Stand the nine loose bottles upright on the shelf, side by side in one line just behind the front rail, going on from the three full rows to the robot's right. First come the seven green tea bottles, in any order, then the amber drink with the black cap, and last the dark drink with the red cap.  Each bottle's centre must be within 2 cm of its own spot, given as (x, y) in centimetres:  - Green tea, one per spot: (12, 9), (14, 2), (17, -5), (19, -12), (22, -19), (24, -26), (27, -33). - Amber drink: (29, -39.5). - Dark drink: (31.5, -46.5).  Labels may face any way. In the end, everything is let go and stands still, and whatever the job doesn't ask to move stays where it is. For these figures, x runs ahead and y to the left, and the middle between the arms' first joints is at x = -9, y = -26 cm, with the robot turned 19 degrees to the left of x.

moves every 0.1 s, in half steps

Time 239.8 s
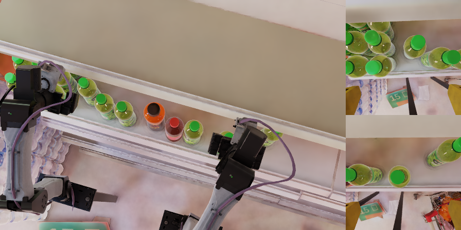C577 R539798295511589545597501474095 L411799335513589543596500471094

R507500519527508490491 L514498526529510494491
R512500536555518481491 L529498551560518486491
R505508531567520478486 L537504548574524479486
R502492529576520474491 L538490546580524475491
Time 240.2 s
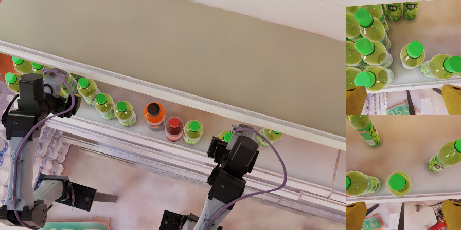C577 R538806295519579558595500469079 L413807337520580556594500466080

R502486529577516472486 L538480546583524472486
R504492529574516473491 L539482544581524472490
R504494524573514472486 L539484540579524473486
R503490521574512473491 L537480535580526471490
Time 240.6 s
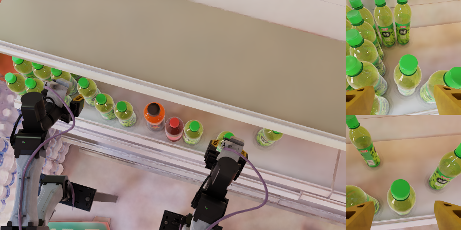C577 R535814296530557577593499464062 L417815340535557575591499458062

R499508513564508477486 L525500527563520474486
R491528505553504481491 L516526518547516475490
R496508505539504487495 L512504512534512483495
R500484509528504491500 L511478510527508488500
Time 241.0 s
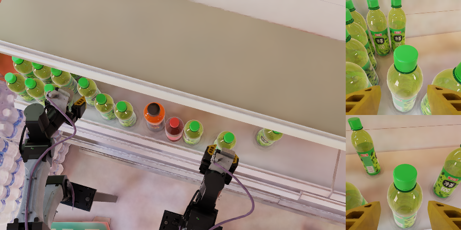C577 R533824295534539585593499463050 L418825341543542580589497454050

R508456512523504493500 L511450510525506494500
R505460509518502495500 L507456508520504496500
R502472505512502497500 L507468503512504497500
R503478503510502498500 L506474501511504496500
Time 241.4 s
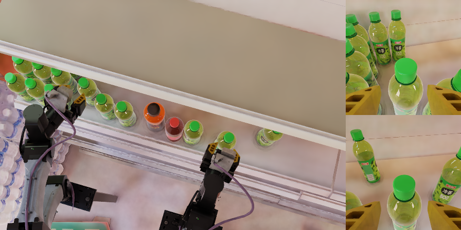C577 R534821296536533587593499462050 L419821343545535582588499452050

R501482503509502500500 L505480498508504497500
R499488502 L503486499505502498500
R500494500 L500494500
hold
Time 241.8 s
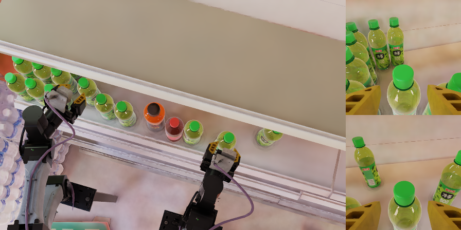C577 R534819296537530588592500462050 L420818342547532583587499451050

hold
hold
R506498516503500497500 L504500520502498501500
R513494535509498495500 L510500535506496501500
R519508549506500496500 L518510548506496501500
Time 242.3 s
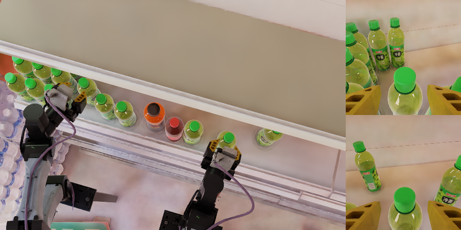C577 R535818299537527589592500462050 L421820345547532583587499451050

R522524552 L524514553506496501500
R518534542498498499500 L519518544504496502500
R514534531496498500500 L517522534499496502500
R509518518 L508512521
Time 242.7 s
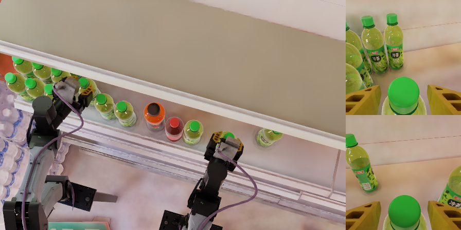C577 R538824305537531587592500461050 L424824351547533582587499450050

R505510509 L503504512
R501502503 L498498508
R499504502 L499500506
R500508500 L500502504
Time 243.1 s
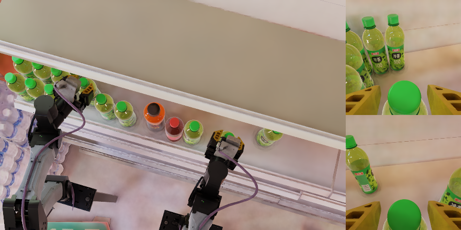C577 R538824306537530588592500461050 L425824352546532583587499452050

R500508500
R500510500
R498508499
R497508501498500499460 L500500500500502500460
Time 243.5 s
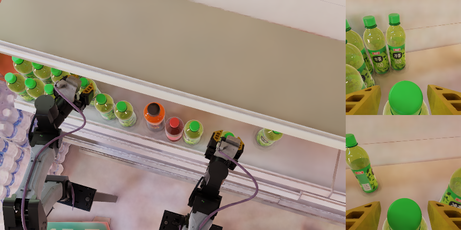C577 R538825306537530588592500462041 L425824352545533583588500452041

R500504500498500499460 L500500500500502500460
R500504500500500500469 L500500500500502500468
R500502500500500500470 L500500500500502500470
R500502500500500500470 L503500499500502500470
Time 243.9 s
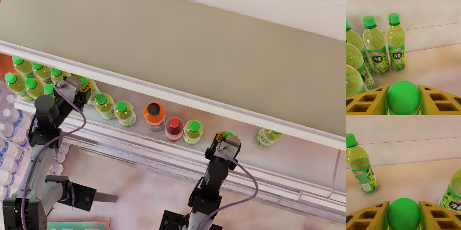C577 R538825306537530588592500462030 L425824352545532583588500452030

R500502500497500501470 L503500499500502500470
R501496503 L503490499
R501488507495500502490 L501478498
R502464510497500501490 L503478499
R503442512500500500490 L503478499
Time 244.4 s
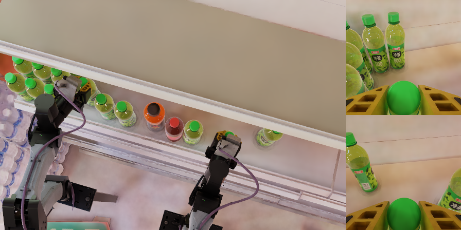C577 R538825307536533587592500462030 L425824352546534582588499452030

R503444508 L503478499
R503450503508502497490 L500478500
R503450503511502496490 L500478500
R502450505512500497490 L502478501
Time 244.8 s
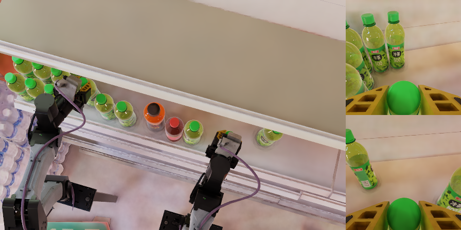C577 R538824307536536586592499462030 L425824352546535582588499452030

R502448505512500497490 L503480499
R502448505512500497490 L503480499507502499490
R502450505513500495490 L502480501507500499490
R504450506516500494490 L502480501507500499490
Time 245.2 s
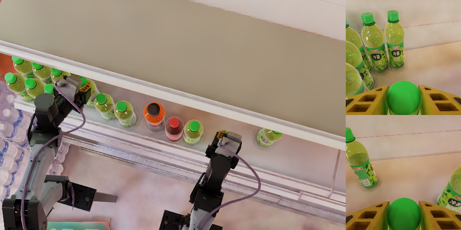C577 R538824307536538585592499462030 L425824352546536582588498452030

R504452506516502494490 L501480503507500499490
R503456508516500494490 L500480504507500499490
R503460508513500495490 L500480504507500499490
R503468508512500497490 L500482504507500499490
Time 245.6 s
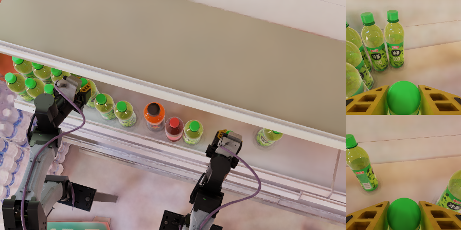C577 R538821307536536586592500462030 L425824351546536581588498452030

R502476505511500496490 L500482504507500499490
R502484505508500497490 L500482504507500499490
R501488503505500498490 L502482505507500499490
R501494503 L503482503507500499490
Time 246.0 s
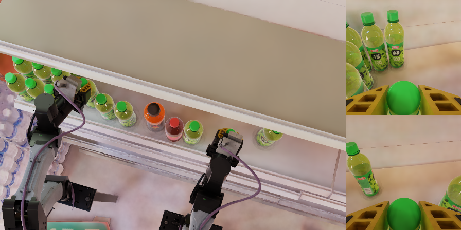C577 R539818307536532588592500462030 L425824351546536582588498452030

L500484504507500499490
L498484504507500499490
L500488504
L503490503
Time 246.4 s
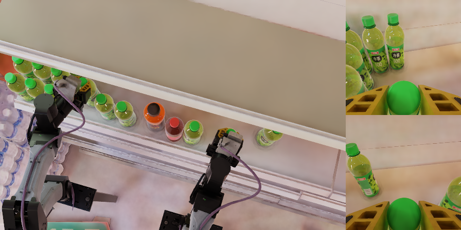C577 R539818308536532588592500462030 L425823352546534582588499452030

L501492503
L499496502
hold
hold
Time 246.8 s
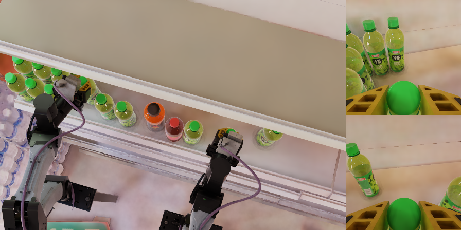C577 R539818308536532588592500462030 L425822352546533583587499451030

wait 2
R517502492500504500490 L486502498497486501490
R533500482497508501490 L470502497495470502490
R563494468500516500490 L461500493495460502490
R586488456500522500490 L461506489492456503490
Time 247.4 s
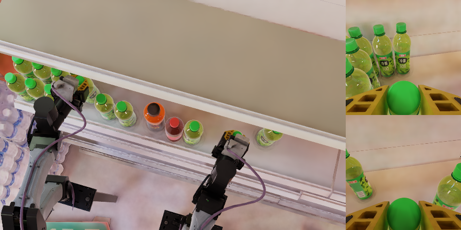C577 R546818305542531585590501455030 L423818351538530588592500460030

R598484451499526497490 L458516485490456502490
R600484451499526497490 L457526484488456503490
R600490456498522499490 L453530483486454502490
R604496460498520499490 L452532480486454502490
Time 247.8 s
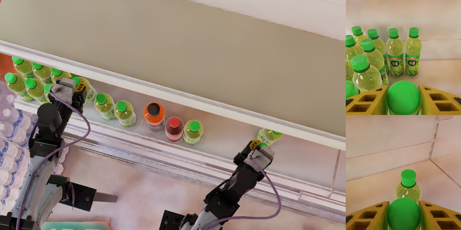C577 R565814296559530575579500439030 L420814349524528593597500475030

R607498473498514499490 L451534477486454502490
R610492487501510498490 L451534477488454503490
R600490502 L459536479489462504490
R590488511502498496490 L469536481489470506490
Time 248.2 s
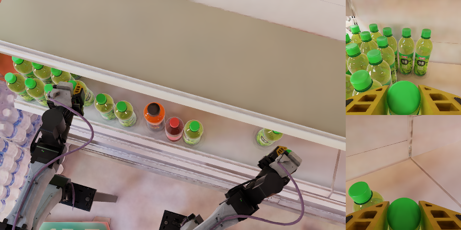C577 R584816291566533568572501430030 L417813346511528595599498489030

R567492511502496496490 L474540486489476506490
R551496508501496498490 L476544489489482506490
R525500507 L477544494489484506490
R508502506 L478542494489486506490
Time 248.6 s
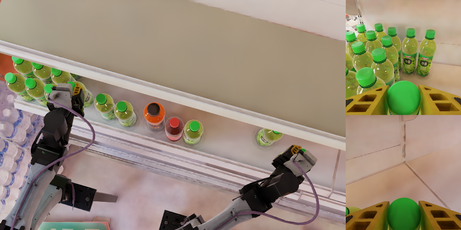C577 R593815292567532567571500429030 L417812346507528596600498493030

R497504505 L480544495488488508490
R497504505 L483544494488490508490
R497504505 L486548496490492507490
R498504504 L492544498496494505490
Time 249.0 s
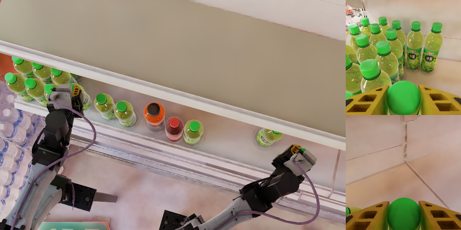C577 R592815292566531568572500430030 L415817345503532595600500497030

R501512503501498498490 L496538500
R503522503502498496490 L498526504
R502538501 L499512506505500498490
R498556499 L501506507505500498490
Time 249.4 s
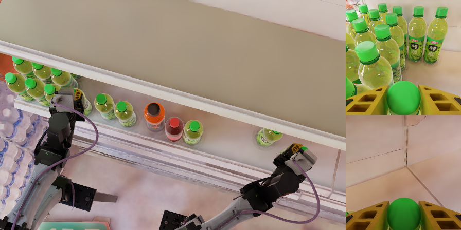C577 R593815293566527570573499431030 L414824344502535594600501498030

R494566495 L501502507
R494566495497500507490 L502508505
R492552494497500507490 L501508507
R494542495497500505490 L499506506
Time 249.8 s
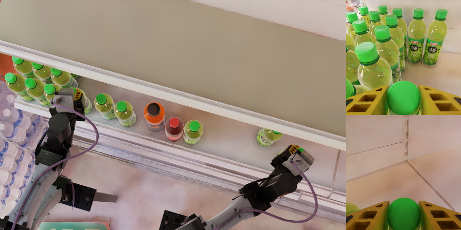C577 R593821293566529569573500431030 L414824344502533594600501498030

R492532494 L500506504
R492532494497502505490 L500506504
R492532494497502507490 L502506505
R492534494497502507490 L500506504
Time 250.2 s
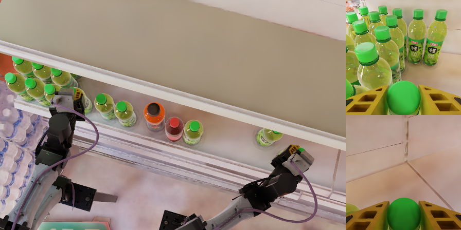C577 R593821293566528570573500431030 L414824344502532595600500498030

R492534494497502507490 L503506503
R492534494497502507490 L502506501
R492530494497502507490 L502506501
R495520496497502505490 L500506500
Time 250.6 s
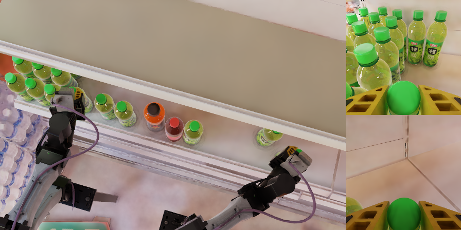C577 R592824293565530569573500431030 L415824345502532595600500498030

R499508497 L503506499
R499506497 L501506498
R499506497 L501506498
R499506497 L500506500
R499506497 L501506498
R499506497 L501506498
R498506499 L501506498
R498506499 L501506498
R498506499 L500506500
R499506497 L498506499
R498506499 L498506499
R498506499497500501521 L501506498497500501520
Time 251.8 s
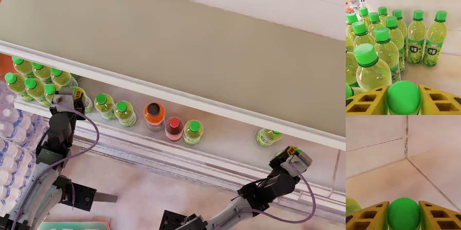C577 R593824293566530569572500431031 L415824345502531595600500498031

R498506499497498501521 L501506498497500501520
R498506499497500501518 L501506498497500501518
R495520497494500508500 L498518495492500503500
R493528497492500512500 L496524494489500504500
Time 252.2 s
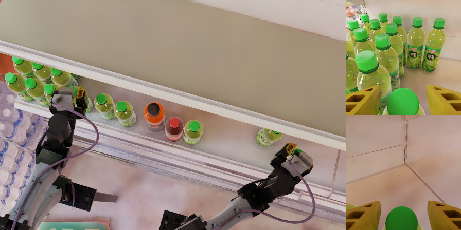C577 R593822293567526570572499431050 L415822345502528596600499498049

R495530496492500512500 L496524494489500504500
R471534482488496516500 L497526468482500505500
R448534469485490522500 L496526443477502507500
R425518452481480527500 L509510429480512506500
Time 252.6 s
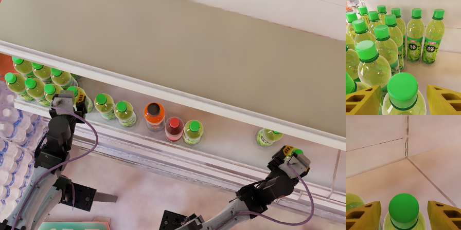C577 R590822290565532569573500432050 L415824341504533594600501496049

R414514443477472531500 L521498430482522505500
R420506443473468534500 L544492443483536503500
R429492449473464534500 L565486455483548503500
R453472454477470525500 L582484465483558503500
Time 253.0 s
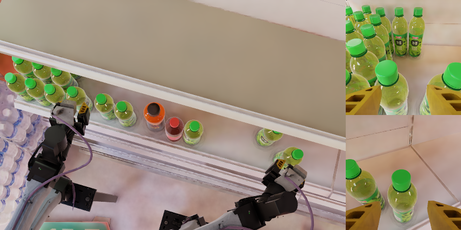C577 R583816279556544570579499438050 L420820332518537591598500480049

R471464458483478517500 L592486472484562506500
R475484477490484513500 L584488481486554507500
R477508494493486515500 L574488488490546507500
R478526505495488515500 L548490491494530504500
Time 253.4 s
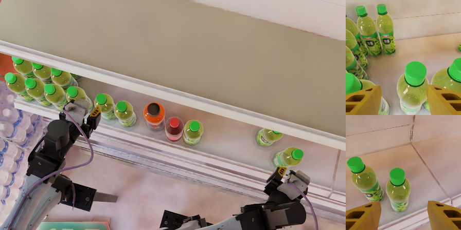C577 R581810274552549570581497442050 L432818330539544581590500457049

R484524506499490513500 L528490493499518502500
R490514507500492509500 L513492495500510500500
R492512507501494507500 L508492497502506501500
R493510506501496507500 L507492499
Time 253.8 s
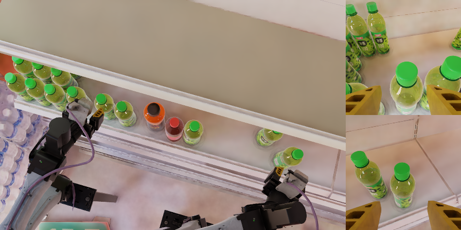C577 R580812274549551571583499444050 L434819330542545579588499453049

R497504503 L504490500
L504492500
L503492499
L503496499
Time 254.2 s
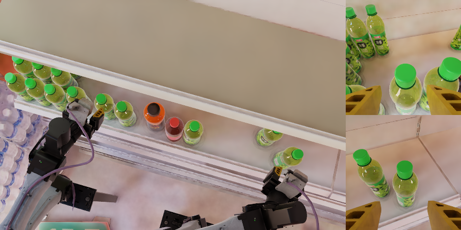C577 R579813275547552572583502445050 L434818330543545578588500452049

R503496499
R503496499
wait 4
L508500517503498499500
L516500532506498496500
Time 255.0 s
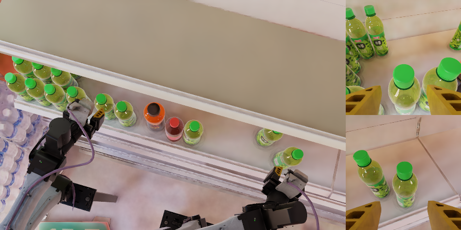C577 R579812275547551572583501445050 L435818330544544578587500451049

L524508544509498495500
L525522551506498496500
L521530541503498499500
L513542530497498501500
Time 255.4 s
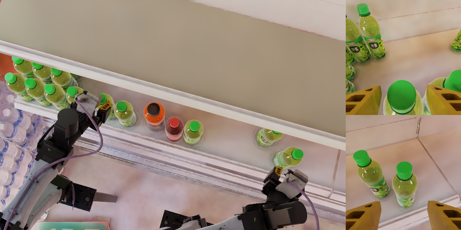C577 R579812275547551572583501445050 L439821336544545577587500450049

L506528516
L500518509
L497512503
L496514500
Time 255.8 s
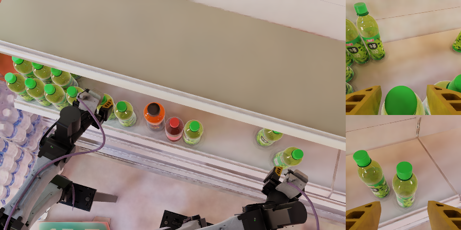C577 R579812275547551572583501445050 L440823338545545577587500450049

L496516500
L496514500
L497508501
hold
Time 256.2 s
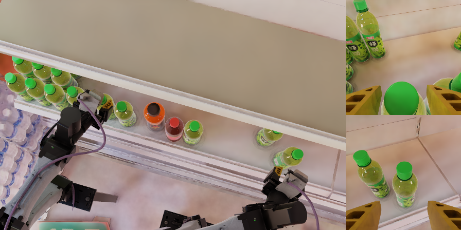C577 R579812275547551572583501445050 L440825338544546577587501450049

L499500502501498498460
L500500500501498498460
L500502500500500500469
L501502498500500500471
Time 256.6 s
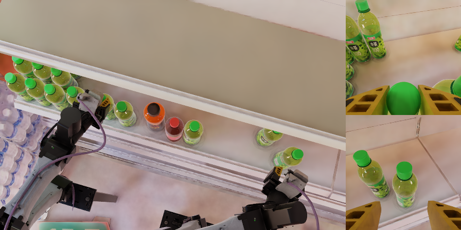C577 R579812275547551572583501445050 L440825338543545578587500451030

L501502498500500500471
L501502498500500500471
L499474497
L499446497
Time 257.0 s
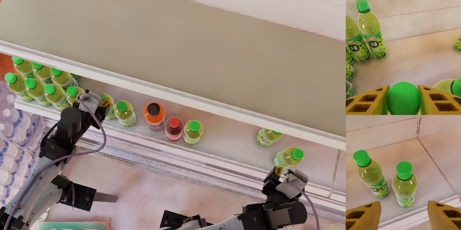C577 R579812275547551572583501445050 L440825338543546578587500451030

L501446498
L502448501
L504448506509500495490
L505448509511500494490
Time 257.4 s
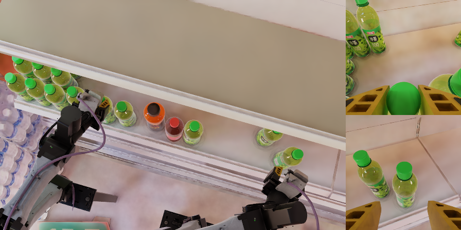C577 R580812275547551572583501445050 L439825337542550575587500451030

L505448509511500494490
L505448509511500494490
L507448510512500492490
L507452510512502492490
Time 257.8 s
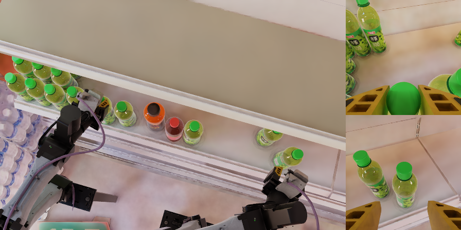C577 R580812275547551572583501445050 L439823337541552575588500452030

L507458510514502493490
L506464511514502493490
L505470509511500494490
L505474509511500494490
